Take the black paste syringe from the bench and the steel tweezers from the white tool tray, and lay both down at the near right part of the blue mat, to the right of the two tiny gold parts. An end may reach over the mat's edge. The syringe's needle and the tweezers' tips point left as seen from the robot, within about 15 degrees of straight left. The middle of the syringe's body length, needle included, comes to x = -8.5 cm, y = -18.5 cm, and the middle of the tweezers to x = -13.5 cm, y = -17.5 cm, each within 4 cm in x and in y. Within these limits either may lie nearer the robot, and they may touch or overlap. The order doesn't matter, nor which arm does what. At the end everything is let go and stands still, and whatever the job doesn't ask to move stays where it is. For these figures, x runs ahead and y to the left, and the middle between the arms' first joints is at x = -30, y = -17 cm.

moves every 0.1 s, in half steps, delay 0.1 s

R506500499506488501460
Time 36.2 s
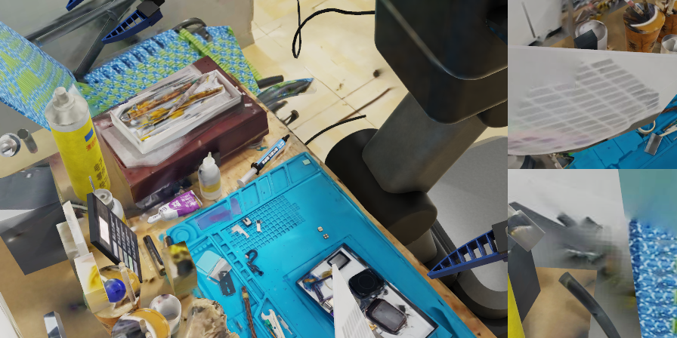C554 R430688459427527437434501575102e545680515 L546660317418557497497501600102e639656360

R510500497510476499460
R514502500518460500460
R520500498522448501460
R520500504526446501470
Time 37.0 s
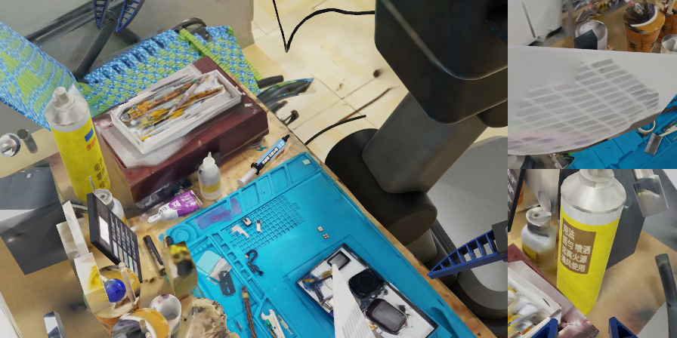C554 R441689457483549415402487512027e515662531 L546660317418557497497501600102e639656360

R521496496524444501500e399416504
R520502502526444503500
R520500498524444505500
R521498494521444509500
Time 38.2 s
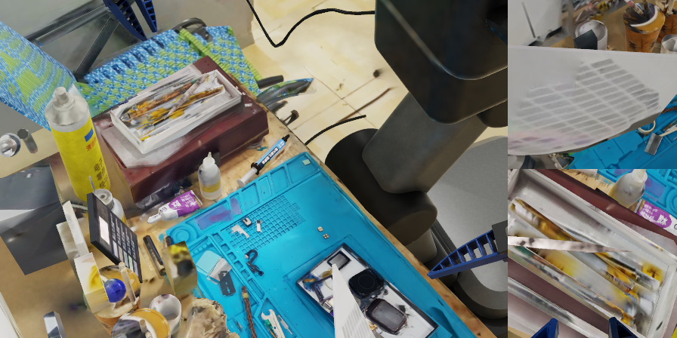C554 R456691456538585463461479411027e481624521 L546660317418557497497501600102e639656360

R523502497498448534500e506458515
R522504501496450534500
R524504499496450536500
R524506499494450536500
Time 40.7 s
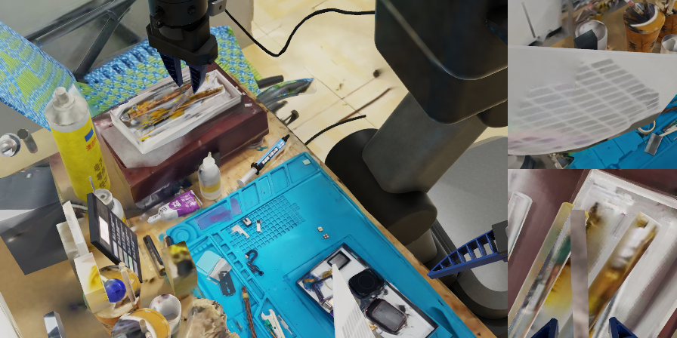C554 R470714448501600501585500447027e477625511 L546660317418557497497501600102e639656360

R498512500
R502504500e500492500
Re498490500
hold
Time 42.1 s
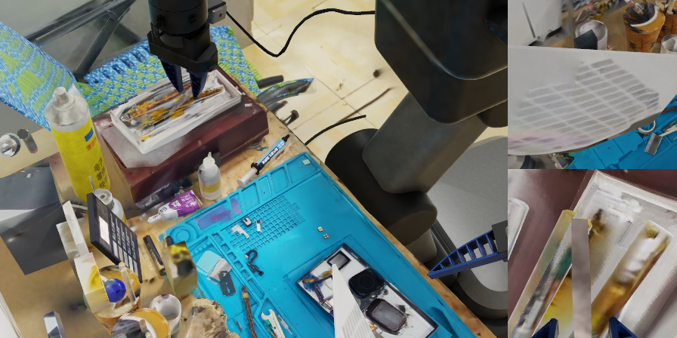C554 R470717448501600501585500447027e476623510 L546660317418557497497501600102e639656360

R498506500
R500508500
R500500500
hold
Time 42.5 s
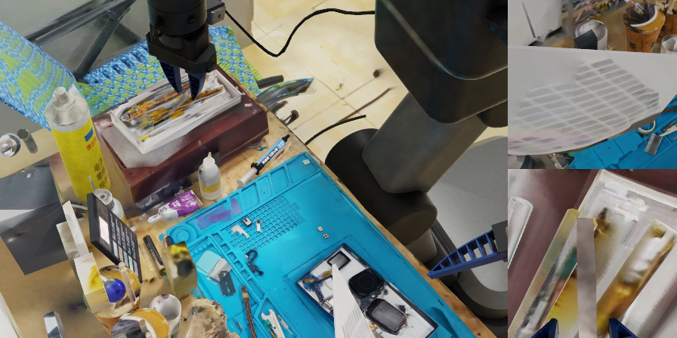C554 R469718448501600501585500447027e476623510 L546660317418557497497501600102e639656360

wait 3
R500500500500500500473
R500500500500500500473
R500500500500500500488
R500500500500500500493
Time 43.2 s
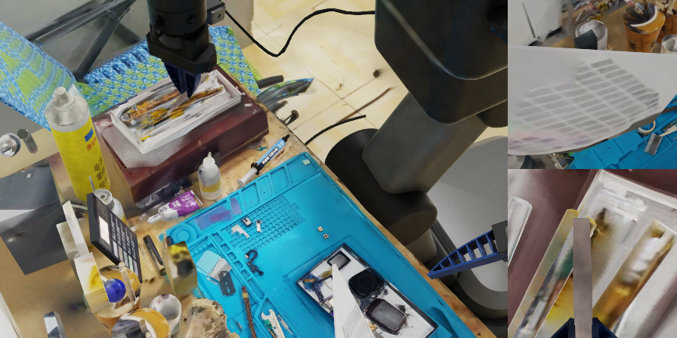C554 R469718448501600501585500447008e476623510 L546660317418557497497501600102e639656360

R500500500500500500493
R500500500500500500493
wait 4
R500476500
R502450500
R535446476500478502493
R574458456500458502493
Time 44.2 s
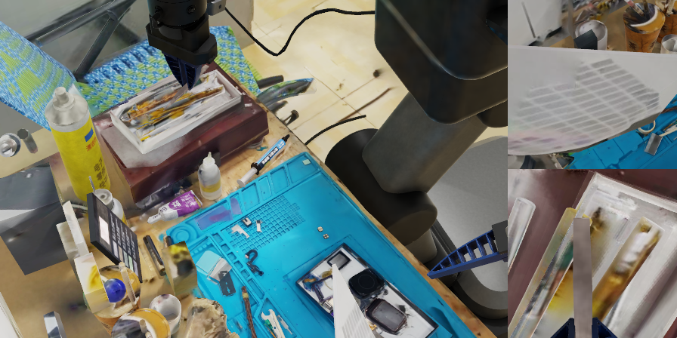C554 R471712448501600502586500449008e476621509 L546660317418557497497501600102e639656360

R602484441498446500493
R608504440498444500493e481498423
R613520443500444500493e483504405
R607526444500446502493
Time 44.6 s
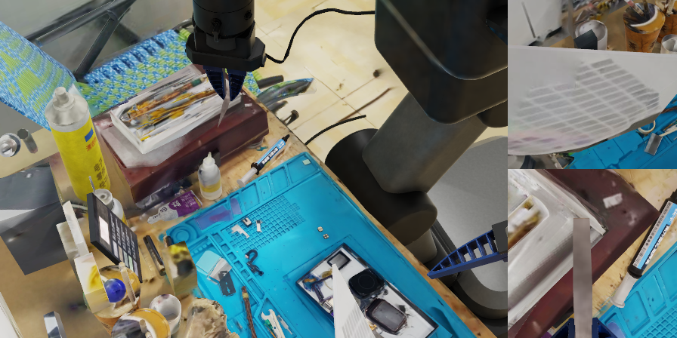C554 R491710437500600501599500483008e473621498 L546660317418557497497501600102e639656360

R609538446500448500493
R607546450500450498493
R591568458502456498493e517530391
R577586463502462500493e526534398
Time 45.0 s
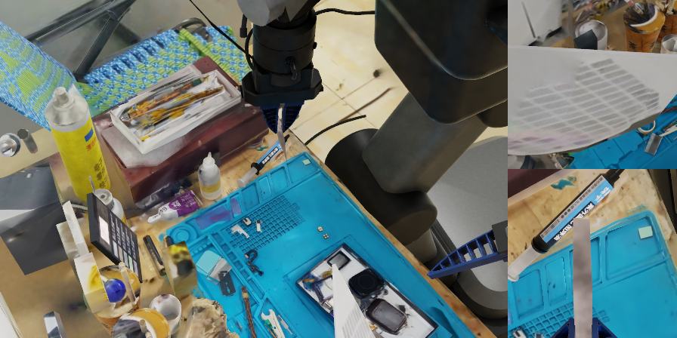C554 R512719425500600500598500519008e473629477 L546660317418557497497501600102e639656360

R547598479502472502493
R531602490502482498493
R518582502502490498493
R512556501502494500493
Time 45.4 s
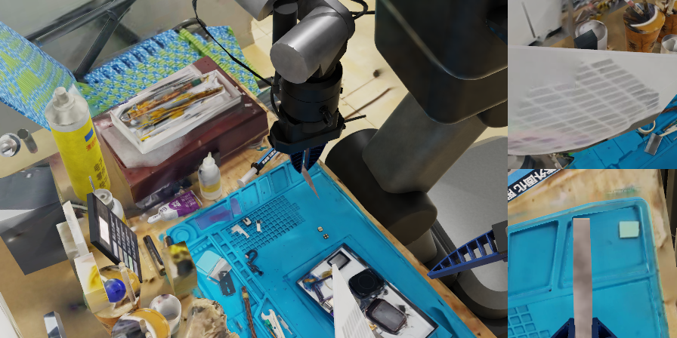C554 R520738420499600500593500537008e478638464 L546660317418557497497501600102e639656360

R508536501502496500493
R506528499500496498493
R504516500e505518507
R502506502e503512506
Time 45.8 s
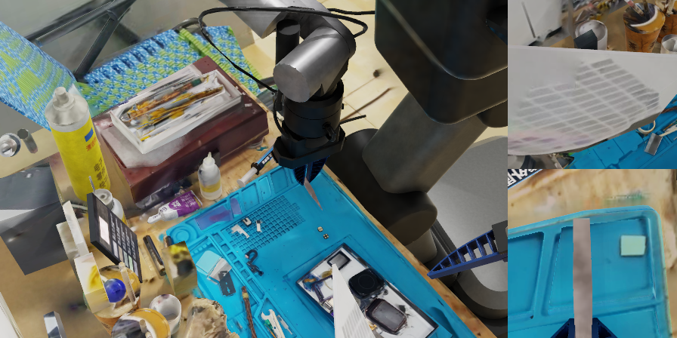C554 R522745420500600501592500540008e480643463 L546660317418557497497501600102e639656360

hold
hold
hold
hold
R500500500500500500523
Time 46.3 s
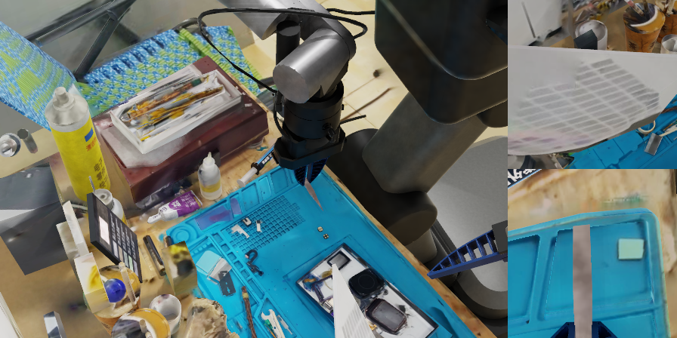C554 R522745420500600501592500540008e481644464 L546660317418557497497501600102e639656360

R500500500500500500523
R500500500500500500516
hold
hold
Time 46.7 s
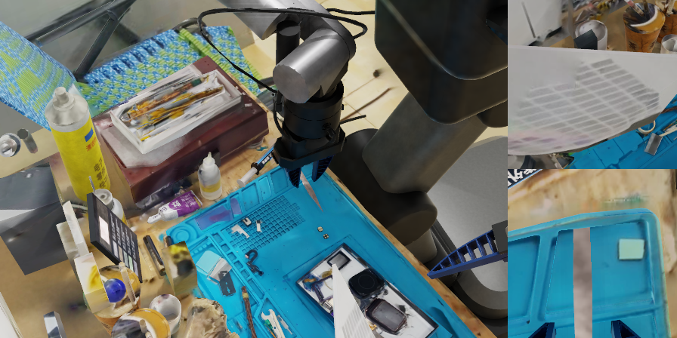C554 R522745420500600501592500540029e480644464 L546660317418557497497501600102e639656360

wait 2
R500472500
R500446500
R492426503499520506500
R482416512499542512500
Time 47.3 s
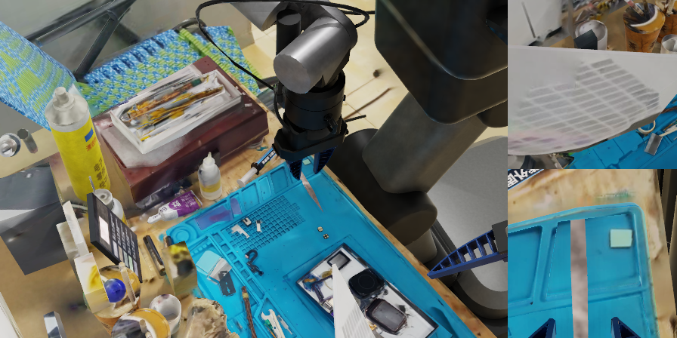C554 R522738421499600502593500536029e479640464 L546660317418557497497501600102e639656360

R480434516500552514500
R480458518500556514500e494460483
R482472520500556514500e497458477
R475476521500554516500
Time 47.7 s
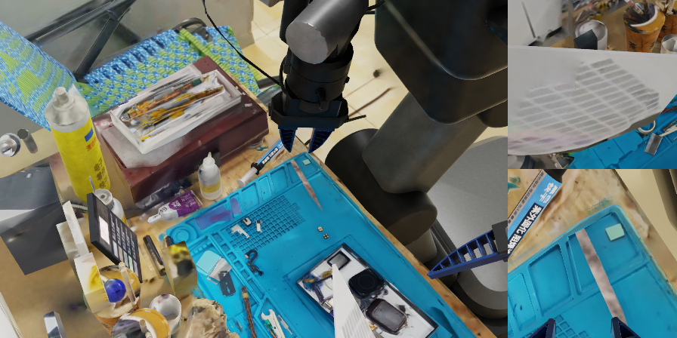C554 R518727425491599505599509495029e477634463 L546660317418557497497501600102e639656360

R477478523502556514500
R481478524503558512500e502476484
R481480522500558514500e502468480
R476478519500556516500
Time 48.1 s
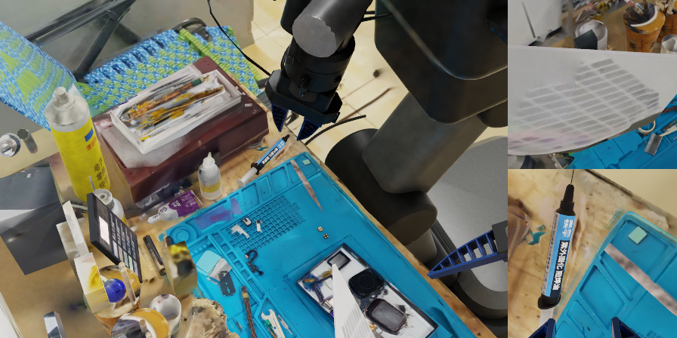C554 R513722430484598512586520453029e477630461 L546660317418557497497501600102e639656360

R486488513501530508500
R496496500500506502500e501490494
Re501490494
hold
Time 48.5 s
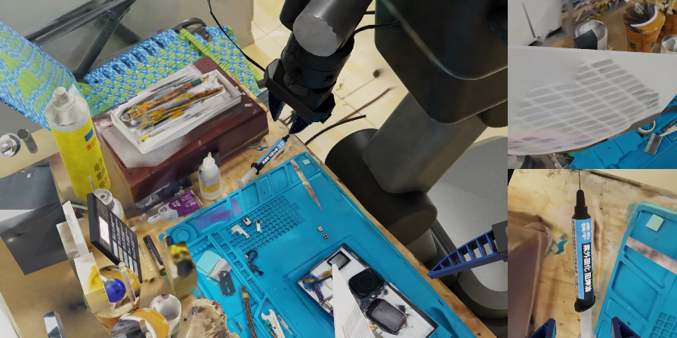C554 R511720432482597515574524438029e477628459 L546660317418557497497501600102e639656360

hold
hold
R498522504
R493544507
R490566515e505510495
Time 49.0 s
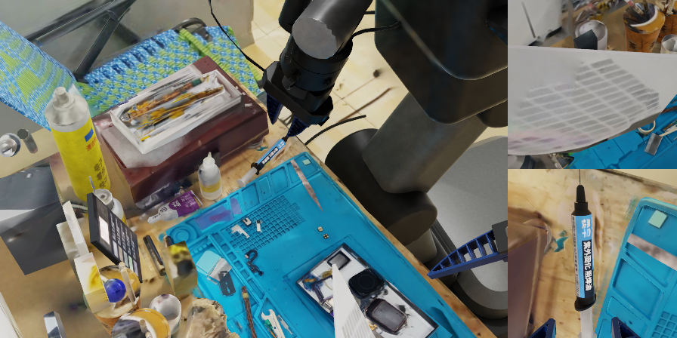C554 R510723432481597515574524438029e477628459 L546660317418557497497501600102e639656360

R488580519502498498500e507516493
R480572518
R488564517
R495548511
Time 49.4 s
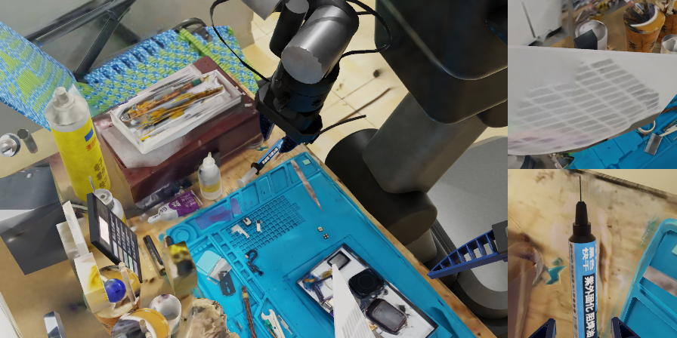C554 R507737434481597515575524438029e478633459 L546660317418557497497501600102e639656360

R497536510
R497526508
R497520506
R500512504
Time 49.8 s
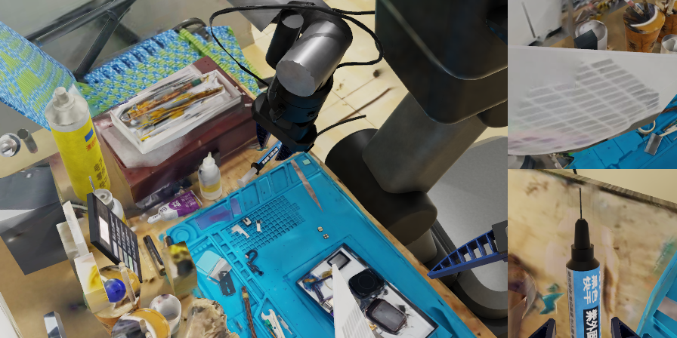C554 R506744436481597515575524438029e479637460 L546660317418557497497501600102e639656360

R502504502e501514510
Re501512508
hold
hold
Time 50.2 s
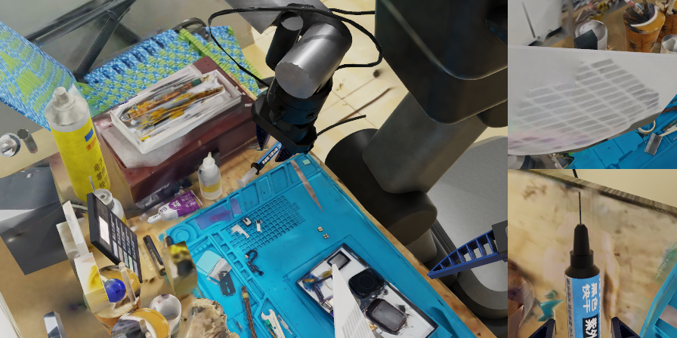C554 R506745436481597515575524439029e479639461 L546660317418557497497501600102e639656360

hold
R500500500500500500471
R500500500500500500471
R500500500500500500483
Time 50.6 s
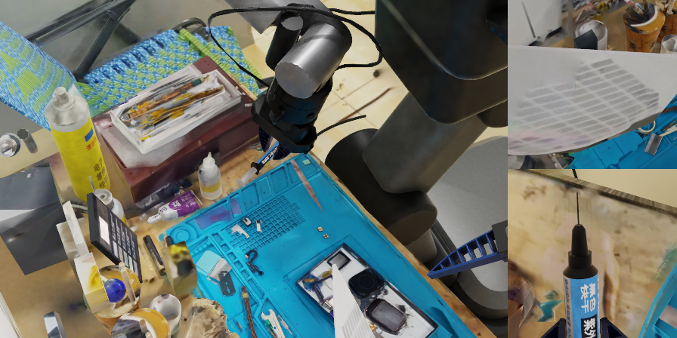C554 R506745436481597515575524438017e479638461 L546660317418557497497501600102e639656360

R500500500500500500484
R500500500500500500484
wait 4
R504476496
R509452493
R513424477500516500490
R516408470500534500490
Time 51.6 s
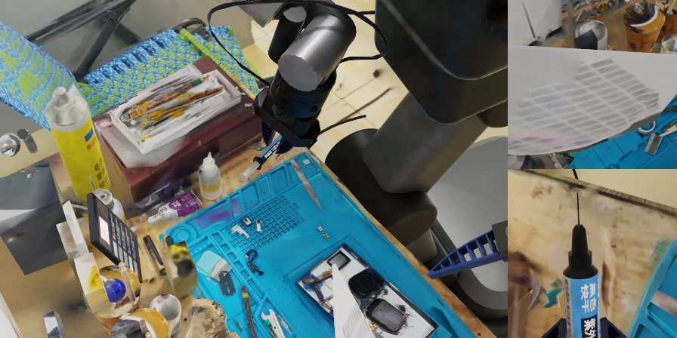C554 R508738436482597517573525436017e479635460 L546660317418557497497501600102e639656360

R509432461496548502490
R502462462496558502490e503460472
R500482468498562502490e505464472
R494488467500560504490
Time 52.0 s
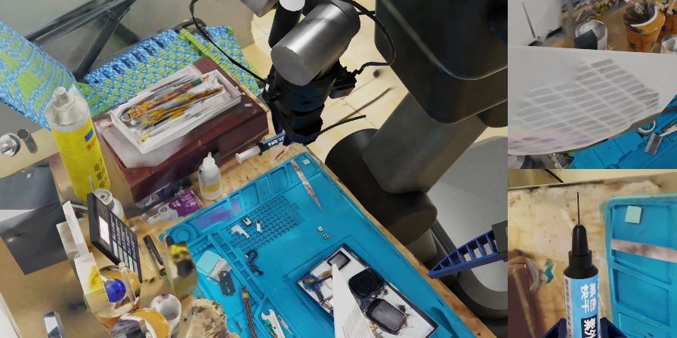C554 R510727430490597522544524413017e478629457 L546660317418557497497501600102e639656360

R499494474500560500490
R503498474498562500490
R505502478500562500490e503484488
R504506480500562500490e504478486
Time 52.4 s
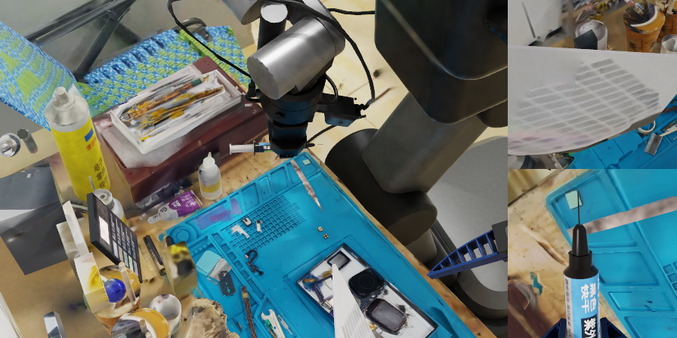C554 R511726425503597524495525403017e479628456 L546660317418557497497501600102e639656360

R495508477500560504490
R500510482500562500490
R506512483500562498490
R504512482500562500490e497502508
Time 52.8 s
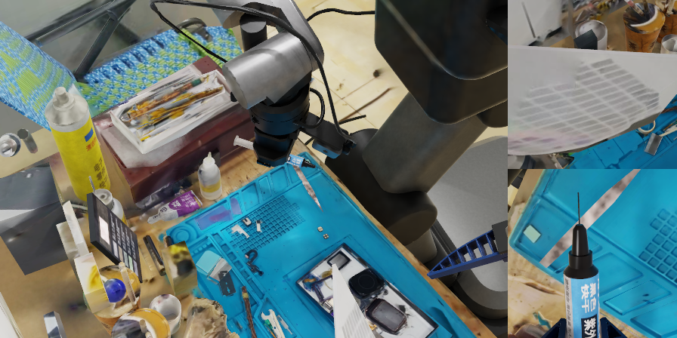C554 R511727421511597522457524413017e479627455 L546660317418557497497501600102e639656360

R506516483498562500490e497502508
R500520484500562502490
R501538488500558500490
R505554489500554498490
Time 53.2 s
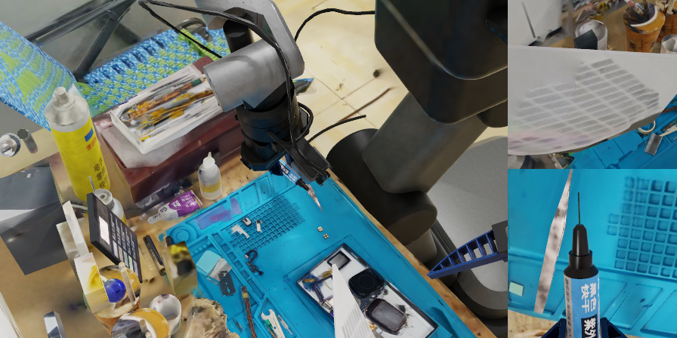C554 R512731417519597514422523442017e478629457 L546660317418557497497501600102e639656360

R502554498502534498490
R502548500500514500490
R504536500500506500490e507536507
R506526503500504498490e507532507
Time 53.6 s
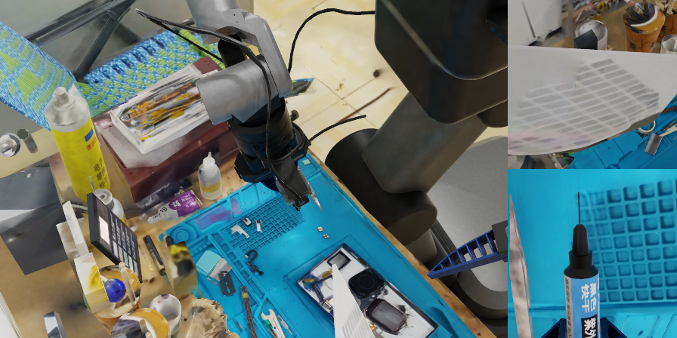C554 R512741416521597510412523459017e479635459 L546660317418557497497501600102e639656360

R506514499
R502504498
hold
R502500496
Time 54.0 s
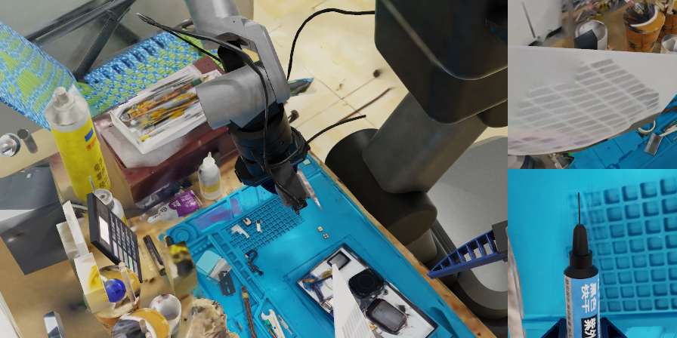C554 R512744416522597510411524461017e480639460 L546660317418557497497501600102e639656360

R502500496
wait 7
R500500500500500500516
R500500500500500500516
R500500500500500500512
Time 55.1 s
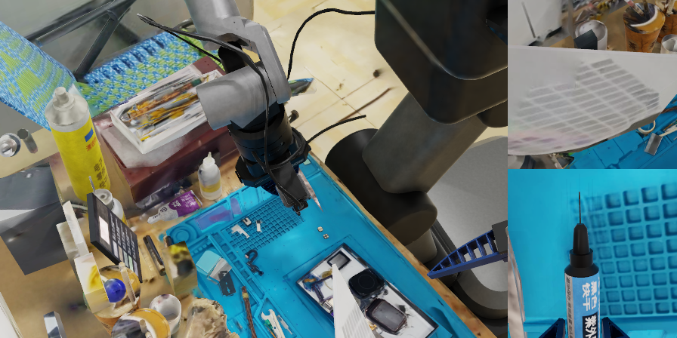C554 R512744416522597509411524461025e480639460 L546660317418557497497501600102e639656360

hold
hold
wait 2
R496482500
R492466497
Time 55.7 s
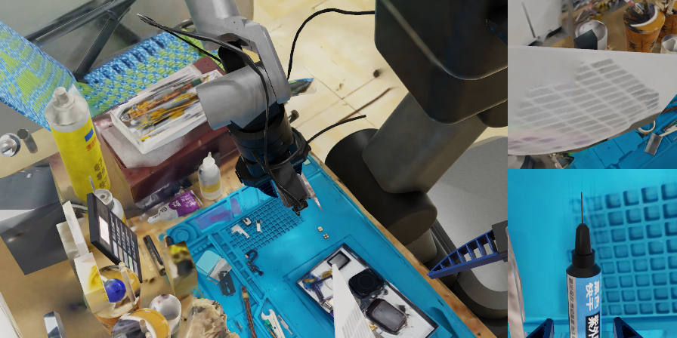C554 R512743416523597510411525461032e480638460 L546660317418557497497501600102e639656360

R485440494499500506500
R485422494497500508500
R491412493492500515500
R494412497489500525500
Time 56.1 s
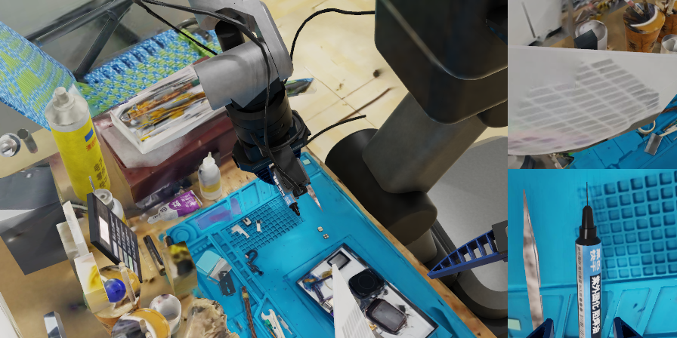C554 R510729415517598507409518462032e477628461 L546660317418557497497501600102e639656360

R502412500489496527500
R502414500489496529500
R500450498492496517500
R500484500497496506500
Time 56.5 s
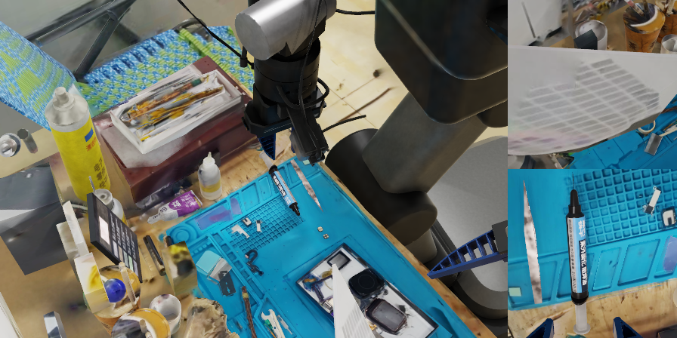C554 R511714414501600500408501461032e476617461 L546660317418557497497501600102e639656360

R496500502
R498500504
hold
hold
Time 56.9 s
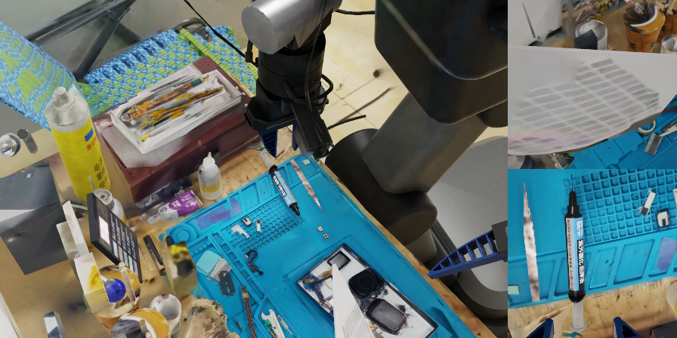C554 R511713414500600500408500460032e476615461 L546660317418557497497501600102e639656360

hold
hold
hold
hold
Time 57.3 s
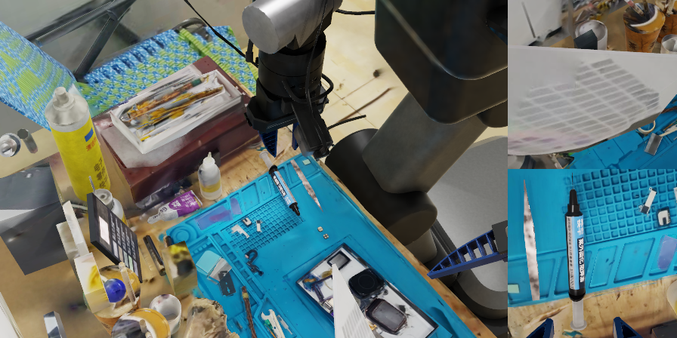C554 R511713415499600500408499460032e476615461 L546660317418557497497501600102e639656360

hold
hold
hold
hold
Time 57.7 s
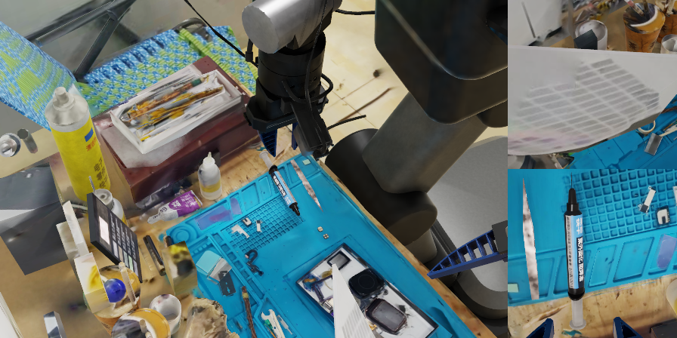C554 R510713415499600500408499460032e476615461 L546660317418557497497501600102e639656360

hold
hold
hold
hold
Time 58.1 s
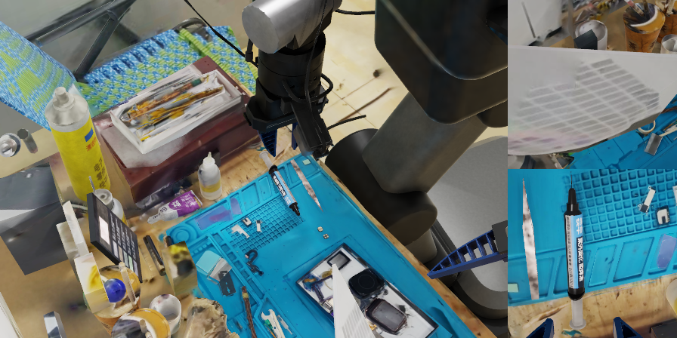C554 R510713415499600500408499460032e476615461 L546660317418557497497501600102e639656360

done
